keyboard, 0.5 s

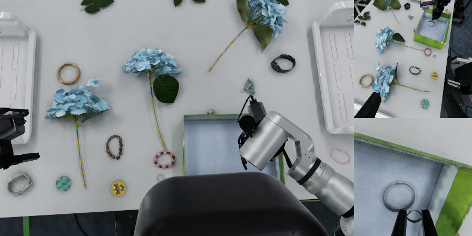R 240 998 111, 19 98 10, 93 -21 29, 21. L -313 731 99, 67 72 18, 33 -7 -94, 88. Camera 1055, 0 98 18, 100 0 0

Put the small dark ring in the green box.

R> f16 s25 q1 x15
